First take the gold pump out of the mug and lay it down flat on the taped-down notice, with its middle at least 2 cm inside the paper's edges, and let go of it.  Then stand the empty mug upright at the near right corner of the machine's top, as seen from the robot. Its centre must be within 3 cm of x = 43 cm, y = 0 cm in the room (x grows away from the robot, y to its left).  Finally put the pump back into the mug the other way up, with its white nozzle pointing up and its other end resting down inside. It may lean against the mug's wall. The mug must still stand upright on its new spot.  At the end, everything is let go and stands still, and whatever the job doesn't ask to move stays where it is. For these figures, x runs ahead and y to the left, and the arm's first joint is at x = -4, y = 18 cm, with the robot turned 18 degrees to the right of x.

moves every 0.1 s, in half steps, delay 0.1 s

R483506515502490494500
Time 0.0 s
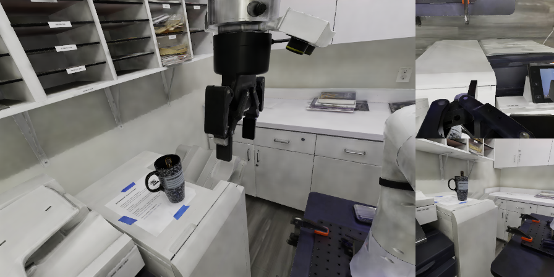C527 R509545322489599491448486416087e631488297

R466512530503480488500
R443518546505470482500
R424520561506462476500
R426514555506468478500
R420516557504466478500
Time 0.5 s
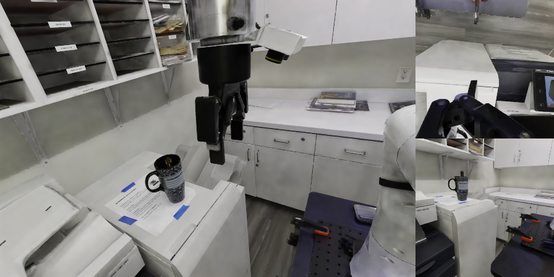C527 R504549328500600493460493408087e621482301

R418514560506462476500
R430508553505468482500
R426510555505466480500
R426512559506464478500
R436506550503468480500
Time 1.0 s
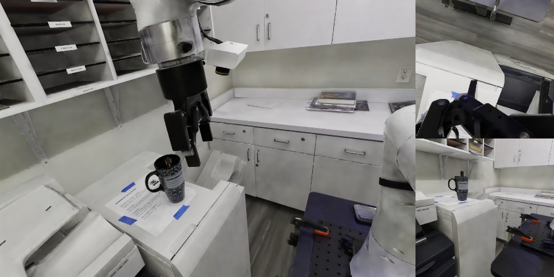C527 R492553337512599498479500402087e600474309

R432510553504466476500
R430512557506464474500
R438508550506468478500
R432512549506466476500
R428512553506464474500
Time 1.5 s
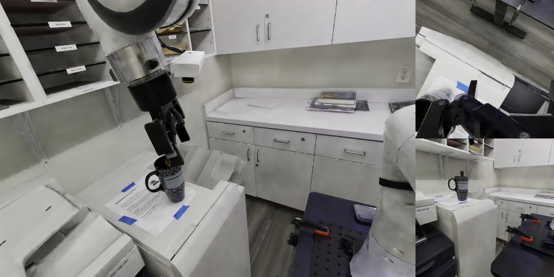C527 R482558346524597504499505400087e582472317

R437508546506468478500
R430512549506466478500
R426514553506464476500
R437510546506468478500
R430514549506466478500
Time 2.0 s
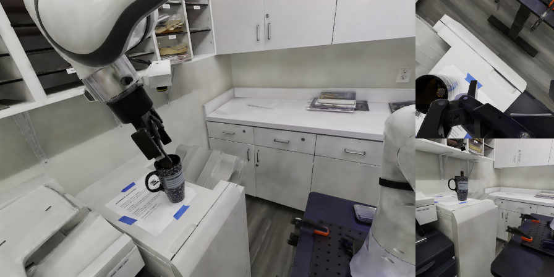C527 R472562355534593514520507402087e564475323

R426516553506464476500
R435510548506468478500
R430514549506468478500
R426518553506466476500
R433512545503470480500
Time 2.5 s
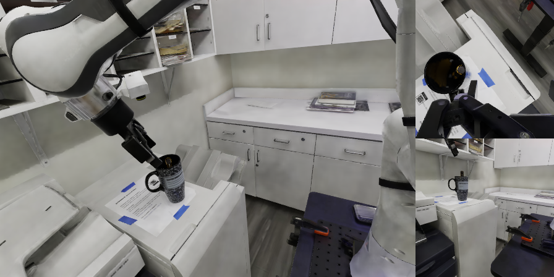C527 R461567364541588525540507409087e549482328

R431516547504468478500
R431516547506470478500
R435514548505470480500
R450508533503480486500
R456504527503482488500
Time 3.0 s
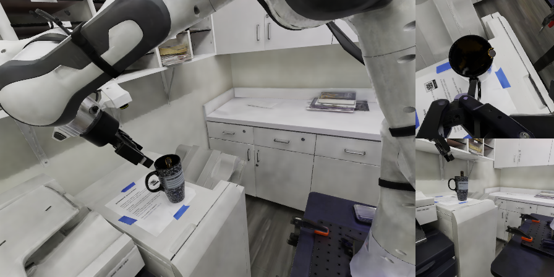C527 R451572372545582535557504418087e536491331

R462498525503484488500
R464496526505484488500
R466496524505486490500
R471496520503488492500
R475496518503490492500
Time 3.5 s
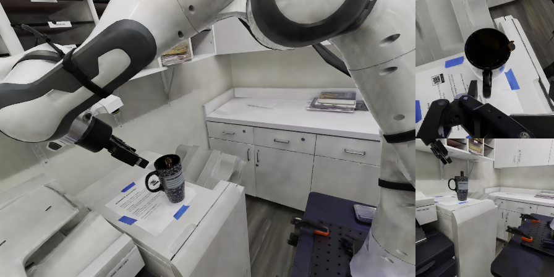C527 R447575375546579540564501423087e530496332

R477494518503490492500
R477494518505490492500
R479494519504492494500
R483492513504494494500
R487490509502496496500
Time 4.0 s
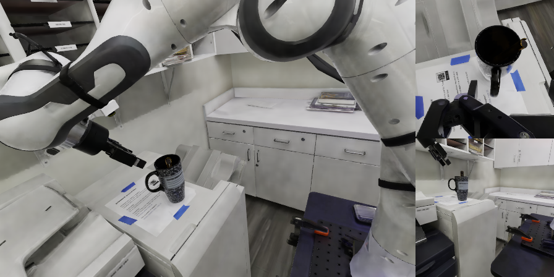C527 R444576377547578542567500426087e527499333

R491486507
R493484508
R495484508
R496486506
R496488506
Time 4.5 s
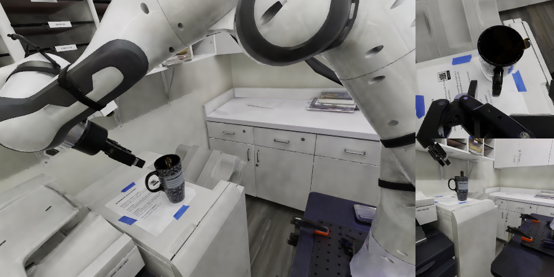C527 R443575378547577543568500427087e526500333

R496494504
R498498502
hold
hold
hold
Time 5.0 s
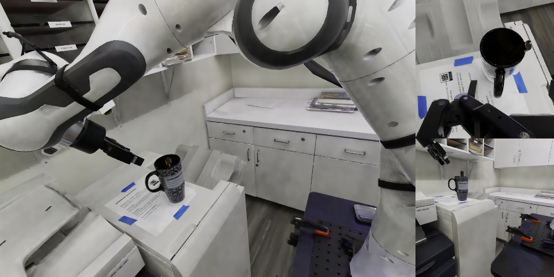C527 R443575378547577544568500427087e526501332

hold
hold
R520502501512500503488
R538506503524502508488
R566512503537504513473
R588514502547504517482
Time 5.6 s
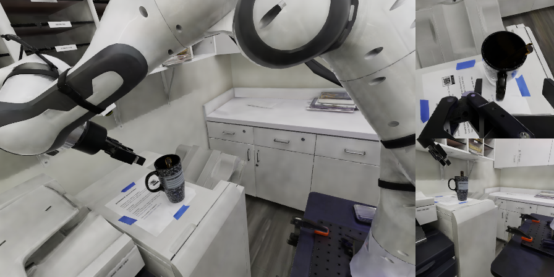C527 R444575380547573549568506427074e528499331

R600520505547502517470
R600522509539502517480
R592524510531500516489
R574522509521500513500
R557522510513500511500
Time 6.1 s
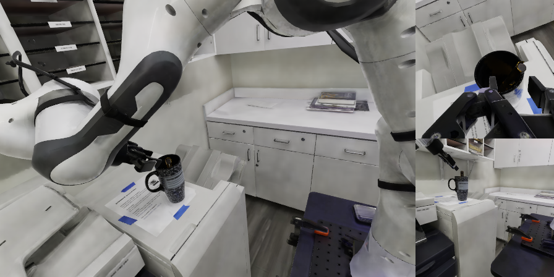C527 R456579382544562565566527430044e535491328

R543522509507500511500
R533522510503500510500
R527522510501498510500
R526520508501498508500
R524520508501500508500
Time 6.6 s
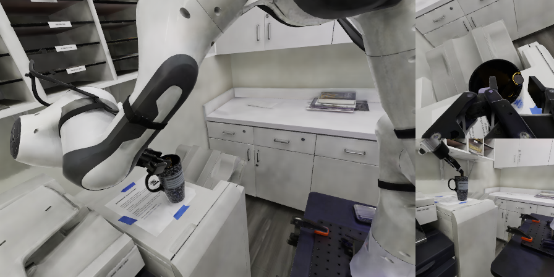C527 R460582385543560567566530431044e538489328

R524520506501500508500
R522518506501500508500
R520514503499500508500
R518512501499500508500
R516508499499500508460
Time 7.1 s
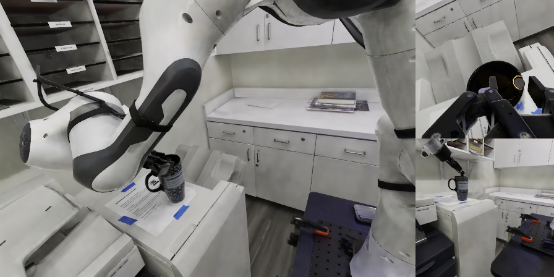C527 R461584386544560567566530431044e538488328

R514508497499500508460
R514508497499500510460
R514508497499500510468
R516506497500500506478
R514504497500500504483
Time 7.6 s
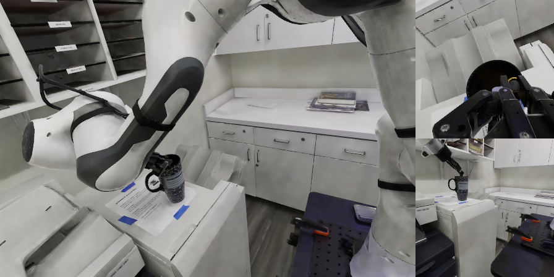C527 R462584386542561567565532431016e539488328

R510504497500500502483
R504504498500500500483
hold
hold
hold
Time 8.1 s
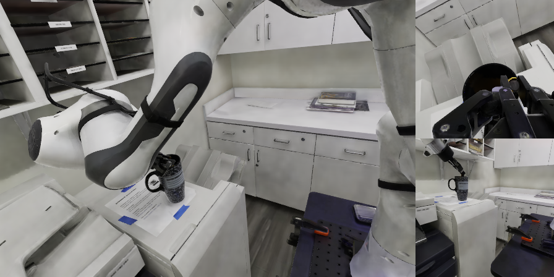C527 R464584386541561568565533431016e541486328

hold
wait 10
R500468498
R500436494
R505388490
R507348484
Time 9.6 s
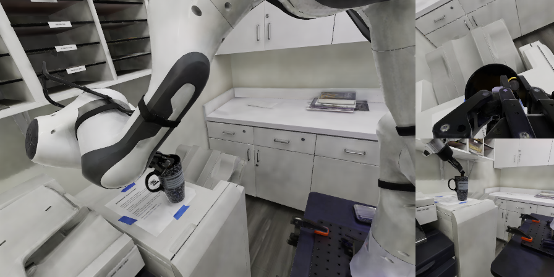C527 R463581386542561568565533431016e542486328

R513320479
R516360477
R520362475
R522362473
R520346473
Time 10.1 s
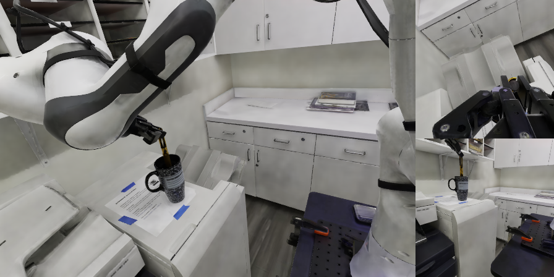C527 R463556385541560568565534431016e548482325

R516380475
R514420477
R513462481
R513484485
R511490489
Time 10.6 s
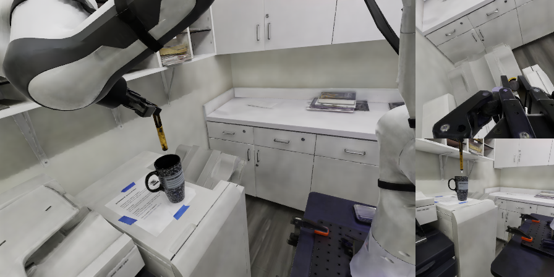C527 R464542383541561568565533431016e552480324

R509492493
R506492496
R506494500
R504498502
hold
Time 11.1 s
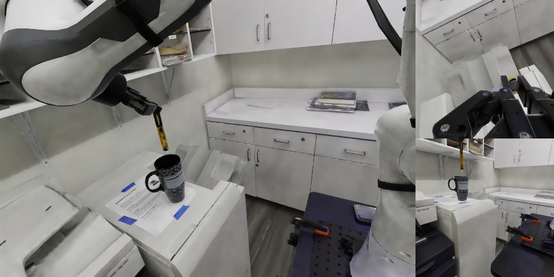C527 R465540382541561567565532431016e553479323

R502504500
R502504500
hold
hold
hold
hold
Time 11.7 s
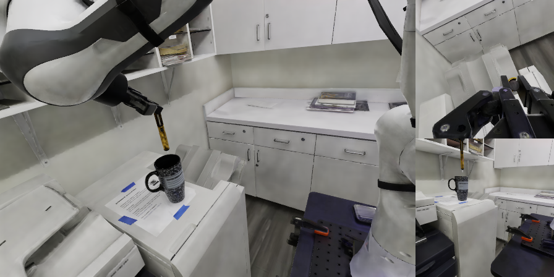C527 R465540382542561567565532431016e553479323

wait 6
R485502507490496505490
R475502512481492511490
R463502519469488516490
R456498527461486519490
R450496533454484521490
R444494534452482521490
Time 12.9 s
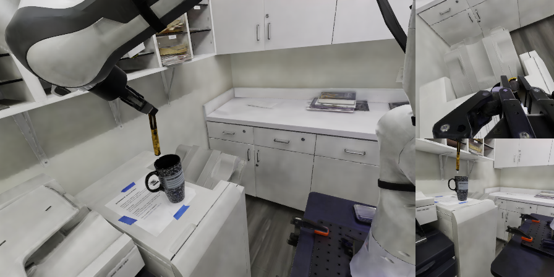C527 R460542384531575558567527430016e556478325

R440496532452482521490
R438500530452482521490
R440510530452480521490
R440520532452480521490
R441536536454480521490
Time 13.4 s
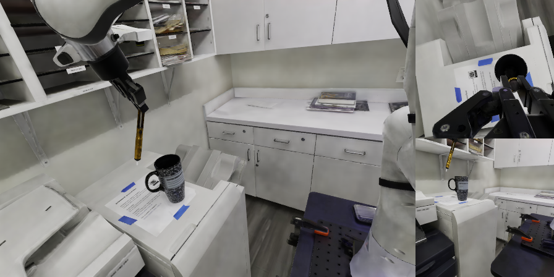C527 R452542388513593535571516432016e557478329

R443548538454480521490
R447564540454480521490
R451574541452480523490
R457584541454480523490
R463590542456480521490
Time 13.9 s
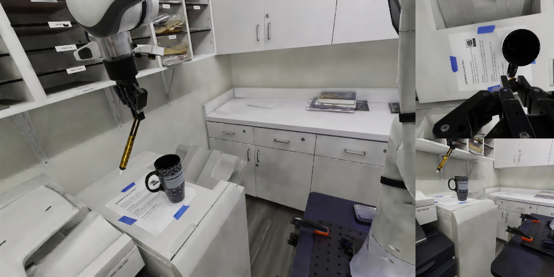C527 R445552394496600507577507436016e555480336

R472572532467484516490
R476576526469484516490
R476580522469484516490
R479578521471484516490
R482588525469486516490
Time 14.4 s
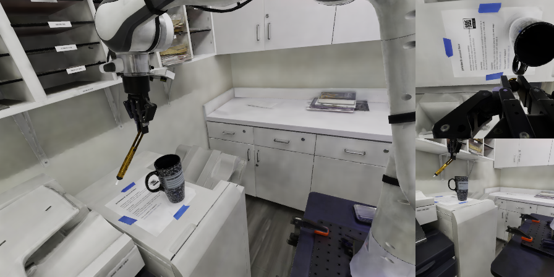C527 R443566400487598486581502441016e551484344

R484592527469486518490
R484592525467486518490
R484596527467484520490
R482596527467484520490
R478590529467484520490
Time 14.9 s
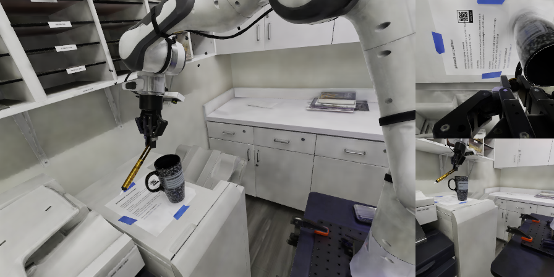C527 R445583404480593468585499447016e548491353

R476590530467484520490
R476590528465484520490
R476584526465484520490
R476586528462484521490
R476586528462484521490
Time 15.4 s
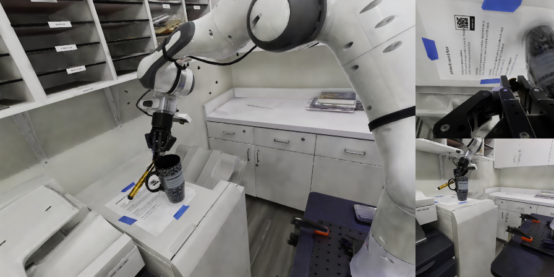C527 R444600409475583451588498453016e544503365

R478586529462484521490
R478584525469486518490
R479576521477488516490
R477562514481492515490
R479546509485492513490
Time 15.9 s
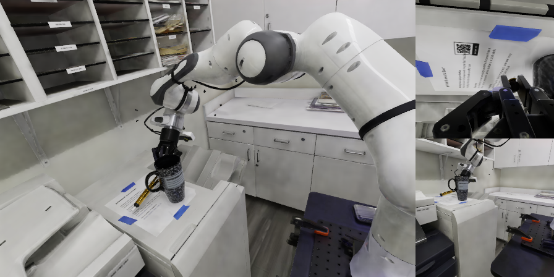C527 R444617412473574438591498458016e541519376

R481530507487494511490
R486522505489496509490
R490518505491496509490
R492516503491496507490
R494516502491496507490
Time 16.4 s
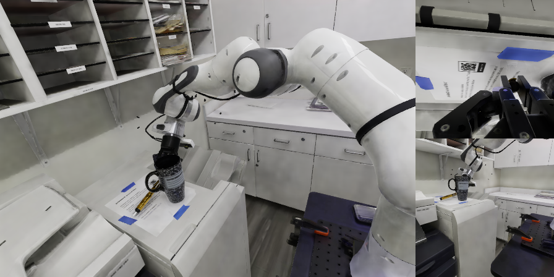C527 R443623413473572436591498459016e539527379

R494516502491496507490
R494518500491496507490
R494518500491496507490
R494516500491496507490
R496512500494498506490
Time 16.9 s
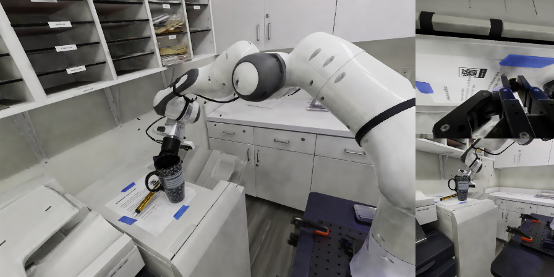C527 R442625413473572436591499460016e539529379

R496510502494498506490
R496506502494498506490
R496506502494498506490
R496506502494498506490
R498504502496498506490
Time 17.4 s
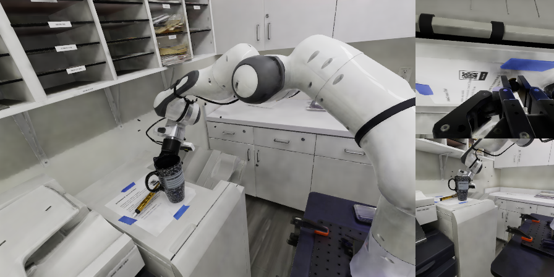C527 R442626413472570434592499460016e539531380

hold
hold
hold
R498498496
R500498496
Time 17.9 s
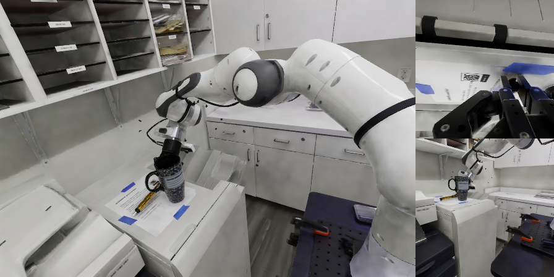C527 R442626413471569433592501461016e539533381

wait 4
R502498498500500498527
R502498498500500498527
R502498498500500498527
R502498498500500498518
R502498498500500498509
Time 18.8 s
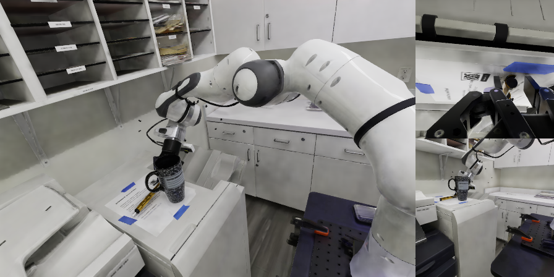C527 R441626413471569433592501461043e539533381

hold
hold
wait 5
R504468504
R505436508
R505392512513502493500
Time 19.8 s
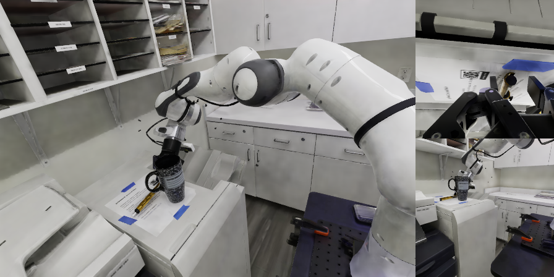C527 R442623413472569433592500461043e539529379

R505360512521506487500
R510344507533506480500
R514342495542508475500
R519358483548508471500
R522378475550510469500
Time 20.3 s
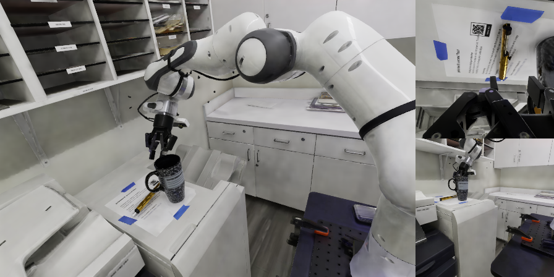C527 R441595416477582447590498457043e541513371

R526406468552510470500
R529428462552512472500
R531456454550512473500
R533476452546510477500
R529490458537508481500
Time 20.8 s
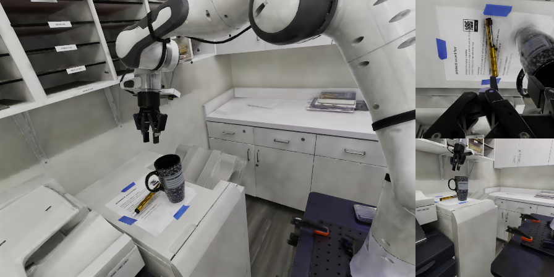C527 R444578408491596475587495450043e544494355

R527504464531506486500
R522512471525504490500
R517516479523504492500
R511516483519502493500
R505514484518502495500
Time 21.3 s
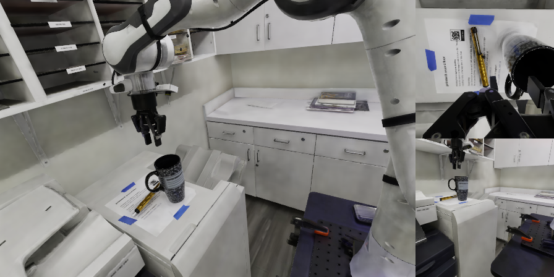C527 R449578401500599488584494447043e548487346

R503512486516502497500
R501510486516502497500
R501508486516500497500
R499506492514500499500
R494504496510498501500
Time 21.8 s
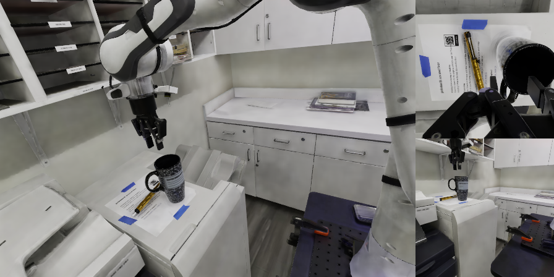C527 R450579398504600495583494445043e549485343

R492504501508498503500
R492504505508498503500
R490506505508498503500
R490506505508498503500
R490504501506498502500
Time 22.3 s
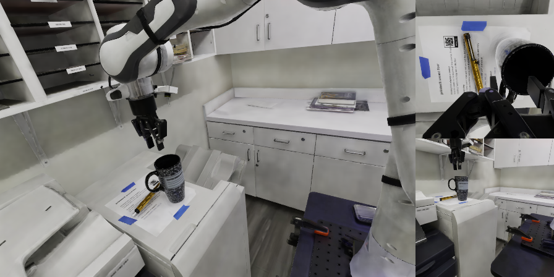C527 R450579398503600497583496445043e549485342

R492502499
R496500500
hold
hold
hold
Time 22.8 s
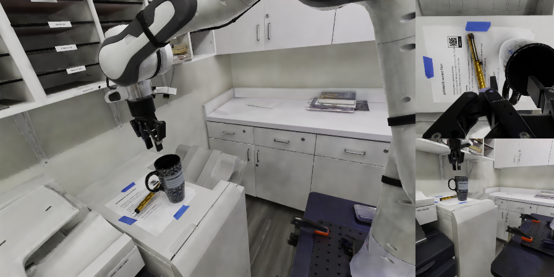C527 R449579398502600499584497446043e549485342

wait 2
R502518502
R502536502
R504550502
R502556504
R500554506
R495542508
R495534508
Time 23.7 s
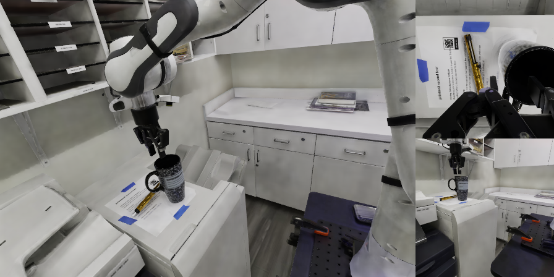C527 R451587398503600499584497446043e549485342

R493530508
R493528508
R493528508
R493528508
R493528508
